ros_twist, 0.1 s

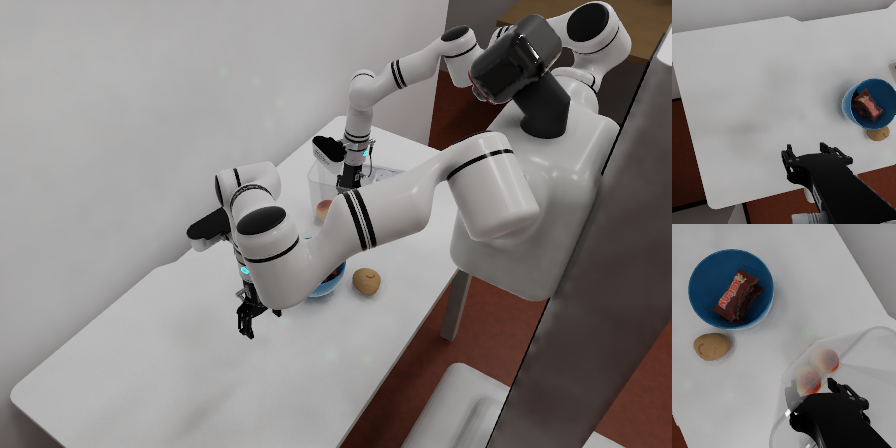R 420 -147 67, 6 4 -100, 91 -41 4, 61. L 322 300 153, -1 0 -100, -16 -99 0, 62. Camera -136 744 1006, 40 -60 -70, -83 -56 0

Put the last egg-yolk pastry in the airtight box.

right_twist: {linear: {x: 0.010, y: 0.002, z: 0.184}, angular: {x: -0.01, y: 0.01, z: 0.03}}
right_gripper: {position: 0.062}
left_twist: {linear: {x: 0.000, y: 0.000, z: 0.000}, angular: {x: 0.00, y: 0.00, z: 0.00}}
left_gripper: {position: 0.062}
